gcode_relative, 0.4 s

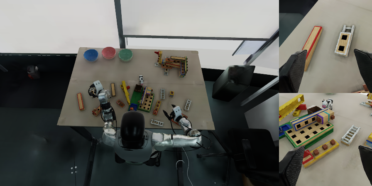R 258 -224 130, 78 55 -30, 58 -82 0, 74. L 366 329 129, 39 72 -57, 66 -65 -37, 64. Camera -180 -18 1139, 48 0 -88, 4 -100 2

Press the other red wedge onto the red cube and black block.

T1 G91 G1 X0.0 Y0.0 Z0.0 A0.0 B0.0 C0.0 S75.7
T2 G91 G1 X-7.8 Y48.2 Z15.9 A2.3 B0.5 C-9.3 S53.4
